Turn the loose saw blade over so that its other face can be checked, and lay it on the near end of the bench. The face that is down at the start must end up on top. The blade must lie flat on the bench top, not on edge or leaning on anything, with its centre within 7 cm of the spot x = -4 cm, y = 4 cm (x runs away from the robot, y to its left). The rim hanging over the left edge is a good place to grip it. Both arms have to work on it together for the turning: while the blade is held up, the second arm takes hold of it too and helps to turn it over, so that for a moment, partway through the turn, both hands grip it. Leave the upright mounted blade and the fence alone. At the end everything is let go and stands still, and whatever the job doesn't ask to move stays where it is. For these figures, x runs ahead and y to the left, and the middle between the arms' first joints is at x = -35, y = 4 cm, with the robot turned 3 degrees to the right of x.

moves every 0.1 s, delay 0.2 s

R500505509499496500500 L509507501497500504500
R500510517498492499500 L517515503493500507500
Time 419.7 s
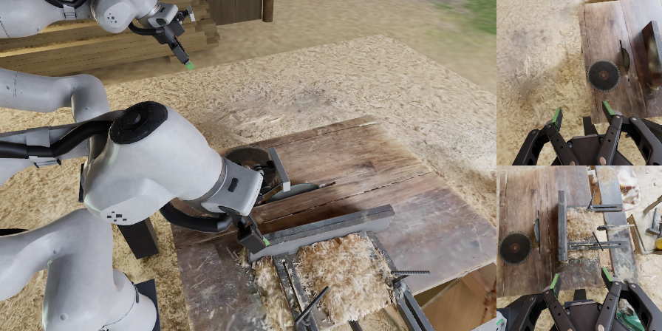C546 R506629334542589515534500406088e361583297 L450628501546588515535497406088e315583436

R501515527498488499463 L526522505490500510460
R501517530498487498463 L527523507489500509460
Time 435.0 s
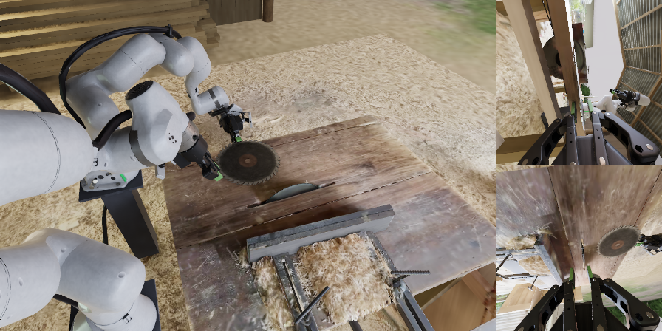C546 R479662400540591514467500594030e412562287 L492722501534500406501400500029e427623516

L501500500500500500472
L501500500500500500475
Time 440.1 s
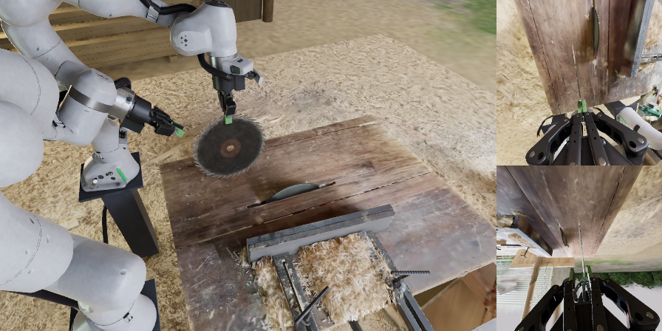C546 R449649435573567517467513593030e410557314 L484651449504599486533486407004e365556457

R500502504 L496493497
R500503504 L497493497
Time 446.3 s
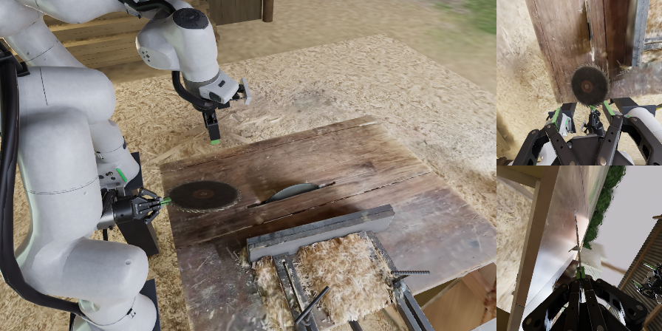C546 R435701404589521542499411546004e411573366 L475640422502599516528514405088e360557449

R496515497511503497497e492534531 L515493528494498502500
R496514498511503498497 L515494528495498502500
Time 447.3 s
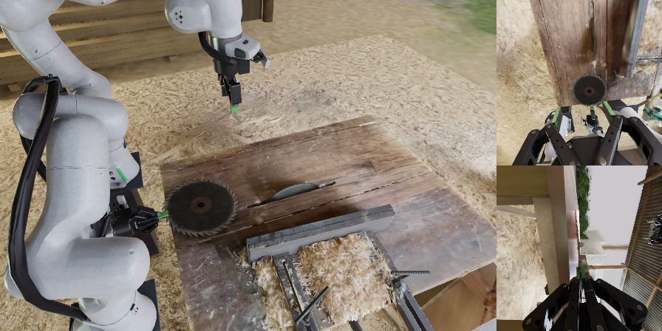C546 R430717403593505537501401512004e402601388 L488631442501600500534500406088e367556453

R499504500505502498497 L498505501
R499505500504502498497 L498505501
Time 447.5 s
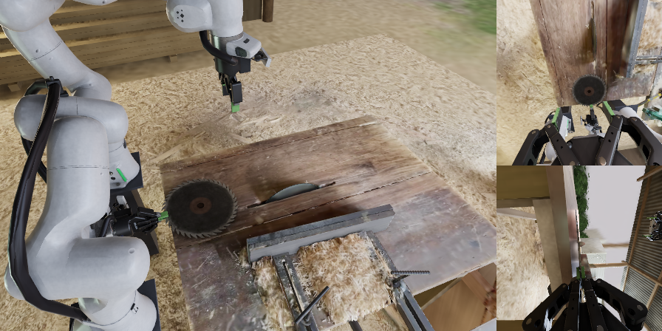C546 R430718403593505536502400508004e402603388 L488631443501600500534500406088e367556453

R499502500503501498497 L498505502
R499501500503501499497 L498505502
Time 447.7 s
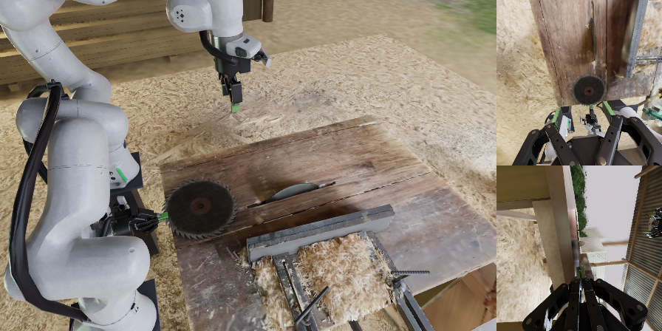C546 R429720403594503535501400505004e401606389 L488631442501600500534500406088e367556453

R498502500504501499497 L499504501
R499500500503501498497
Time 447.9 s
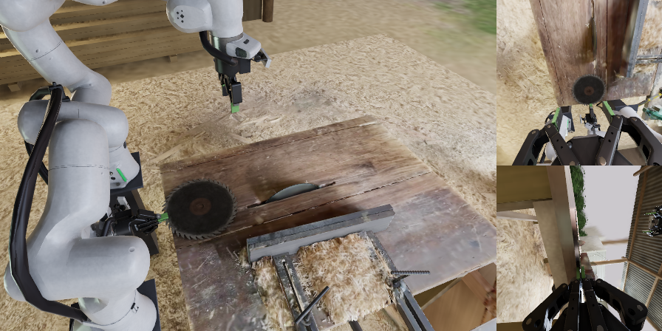C546 R429721403594502534501400503004e400607390 L488632443501600500534500406088e367556453

R500498500
R500496499
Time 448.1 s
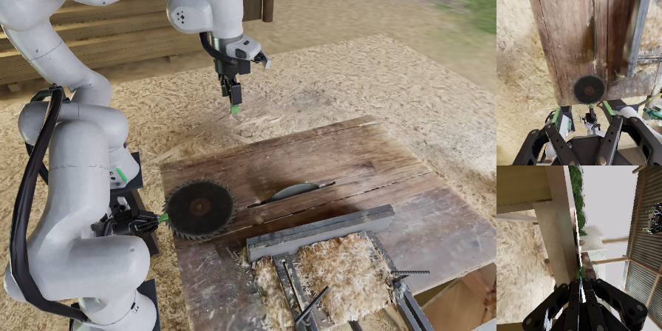C546 R429722403594502533502400501004e399609390 L487632443500600500534500406088e367556453

R500495500
R500495500
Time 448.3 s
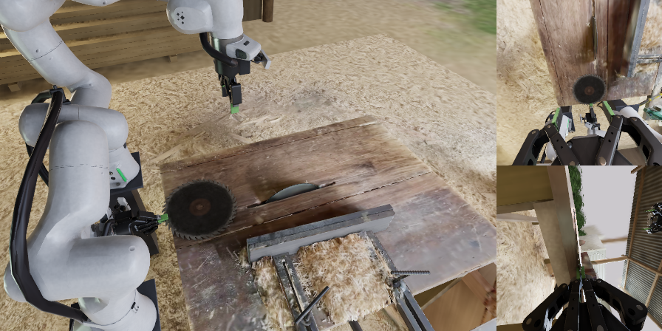C546 R429723403594501533501400500004e399610391 L487632443500600501534500406088e367556453

R500495500
R500496500
R500498500
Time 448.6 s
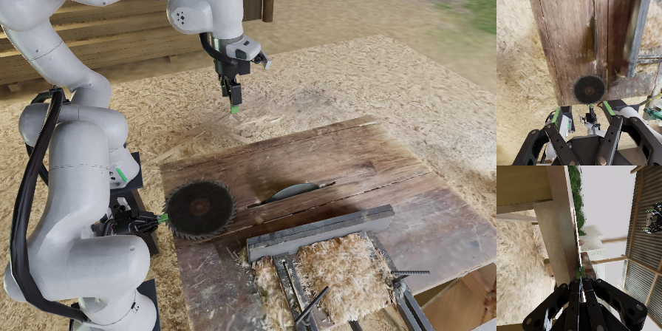C546 R429722403594500533500400500004e399610391 L487632443501600501534500406088e367556453

hold
hold
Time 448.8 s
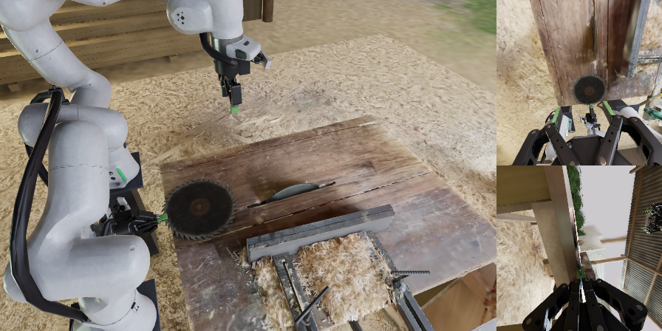C546 R429722403594500533500400500004e399610390 L487632443501600501534500406088e367556453

hold
R500499500500500500540
R500499500500500500540
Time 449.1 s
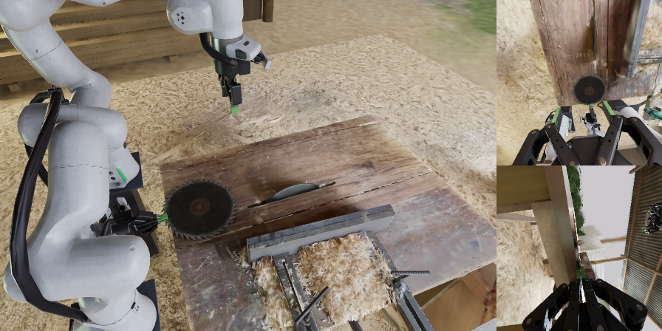C546 R429721403594500533500400500004e398610390 L487632443501600501534500406088e367556453

R495500498500500501540
R489502496500500501540
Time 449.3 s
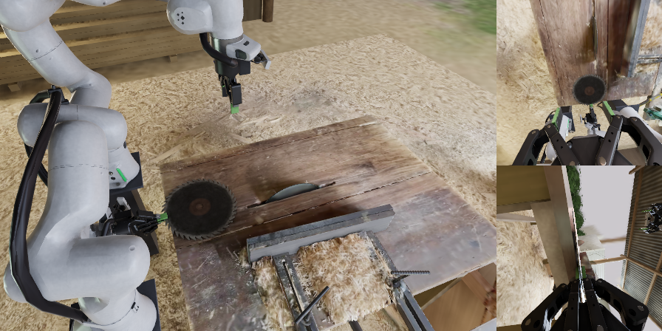C546 R429721403594499533499400500012e398609390 L487632443500600501534500406088e367556453

R484503494499500501534
R485503494500500500525
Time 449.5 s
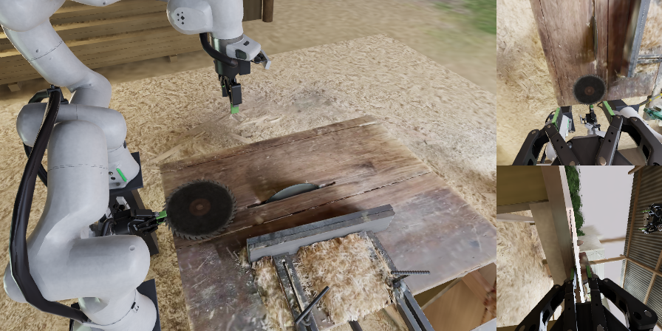C546 R428720403594499533499400499031e398609390 L487632443500600501534500406088e367556453

R488505495500501501515
R491505496500501501505
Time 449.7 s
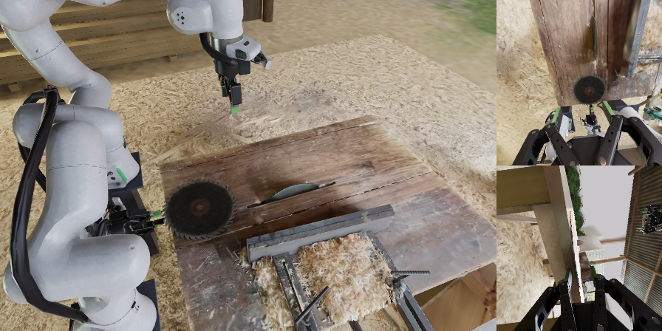C546 R424720402594499534499400500050e396609390 L487632443500600501534500406088e367556453

R492505497
R494504497
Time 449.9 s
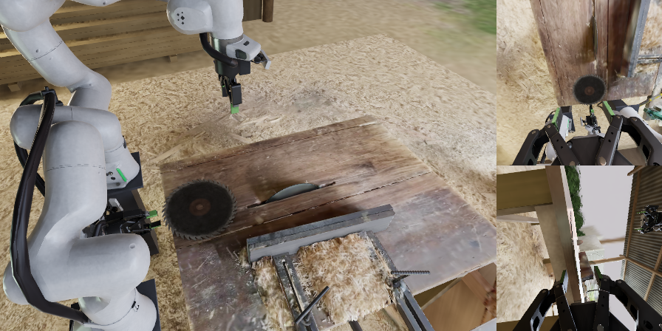C546 R422720401594499533499400500061e395610389 L487632443500600501534500406088e367556453

R493505496
R493504497
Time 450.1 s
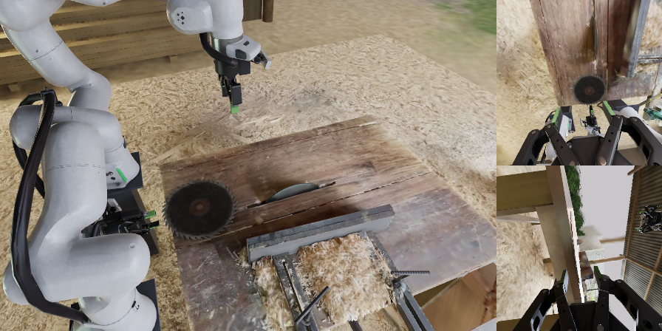C546 R421720401594499533499400500060e394610389 L487632443501600501534500406088e367556453

R492504497
R495504498
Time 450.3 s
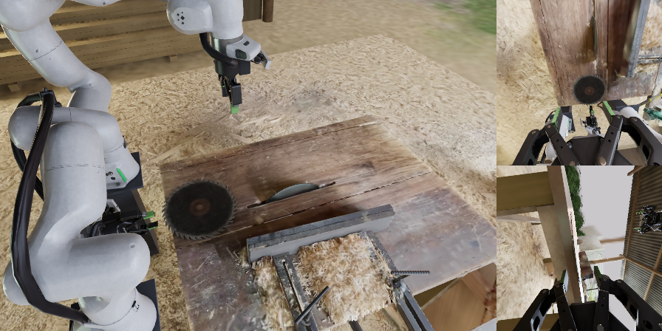C546 R420720400594499533499400500060e394611389 L487632443501600501534500406088e367556453

R498505498
R500505499
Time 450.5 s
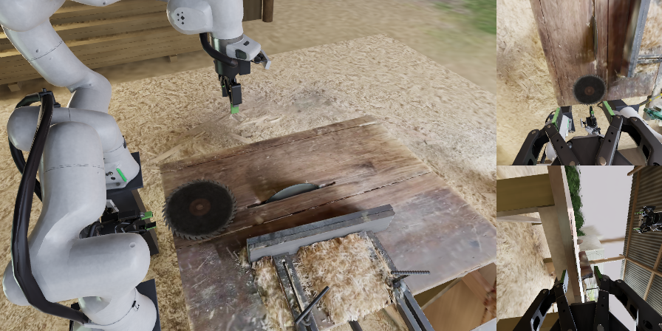C546 R418720400594499533499400500060e393611389 L487632443501600501534500406088e367556453

R500505499
R500504499
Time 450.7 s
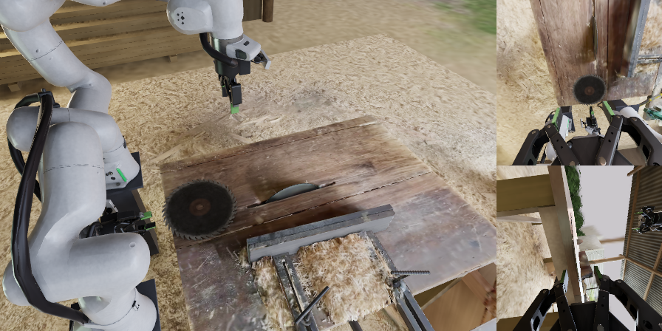C546 R418720400594499533499400500060e393611389 L487632443501600501534500406088e367556453

R500504499
R500504499
R500502500
hold
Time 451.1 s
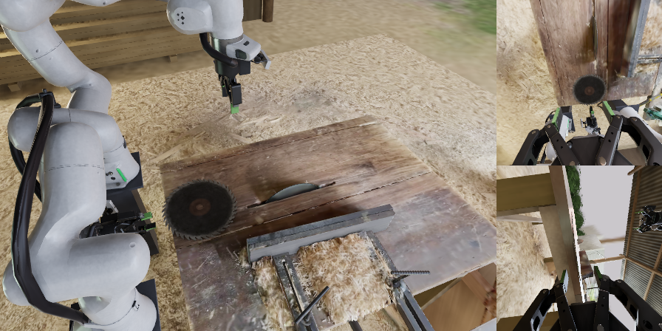C546 R418721399594499533500400500060e393611389 L487632443501600501534500406088e367556453

hold
hold
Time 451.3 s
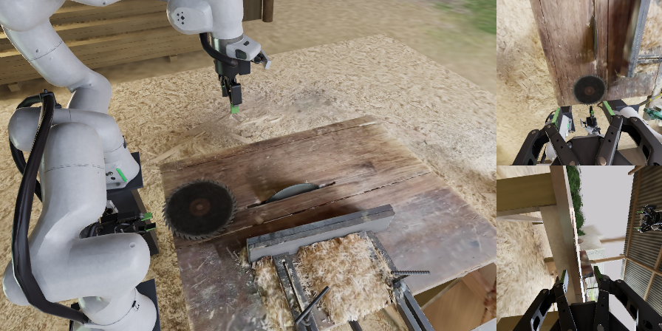C546 R418721399594500533500400500060e393612389 L487632443501600501534500406088e367556453

hold
hold
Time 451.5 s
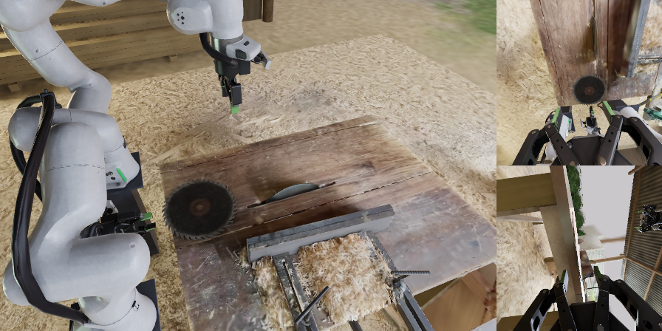C546 R418721399594500533500400500060e393612389 L487632443501600501534500406088e367556453

hold
hold
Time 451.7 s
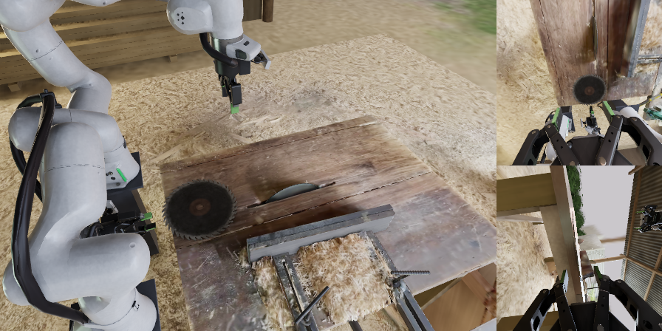C546 R418721399594500533500400500060e393612389 L487632443501600501534500406088e367556453

hold
hold
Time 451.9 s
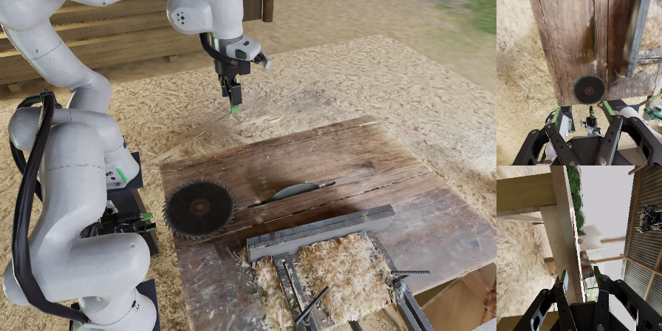C546 R418721399594500533500400500060e393612389 L487632443501600501534500406088e367556453

hold
hold
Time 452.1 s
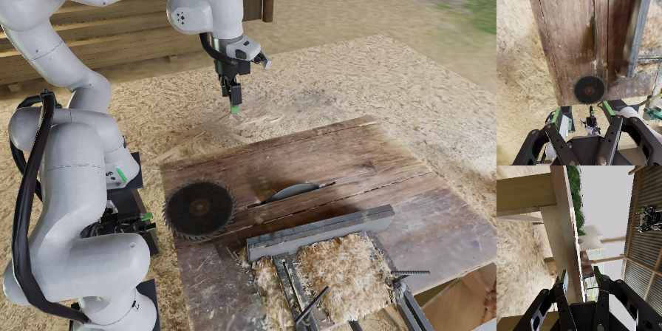C546 R418721399594500533500400500060e393612389 L487632443501600501534500406088e367556453

hold
hold
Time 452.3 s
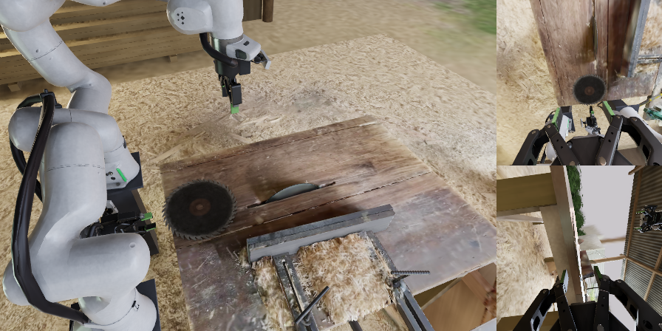C546 R418721399594500533500400500060e393612389 L487632443501600501534500406088e367556453

done
